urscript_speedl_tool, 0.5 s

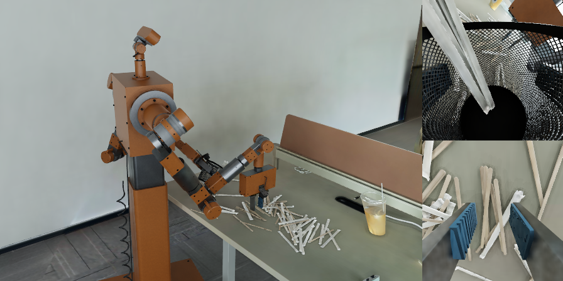R 188 842 1522, 0 100 0, -82 0 -58, 34. L 2 782 1724, 70 41 -59, -25 -63 -73, 88. Base. Camera 895, 0 34 94, 100 0 0

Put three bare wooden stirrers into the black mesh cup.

speedl(in_tool([0.041, -0.017, 0.058, 0.01, -0.01, 0.24]), a=5) # right
rq_move(134) # right
speedl(in_tool([0.000, 0.000, 0.000, 0.00, 0.00, 0.00]), a=5) # left
rq_move(40) # left
set_base([0.000, 0.000, 0.000])
